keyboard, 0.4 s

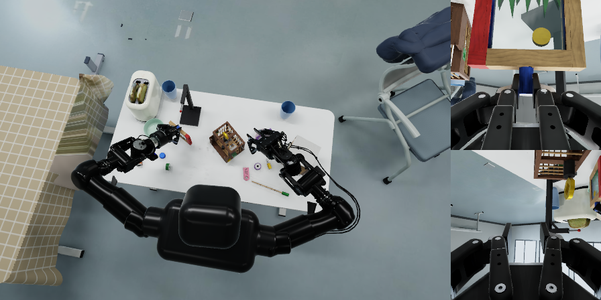R 110 1154 413, -50 53 69, -79 4 -61, 38. L -243 1267 481, 51 60 62, -77 0 64, 16. Camera 1444, -1 96 28, 100 1 0

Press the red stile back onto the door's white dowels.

L> d1 f7 w1 x13
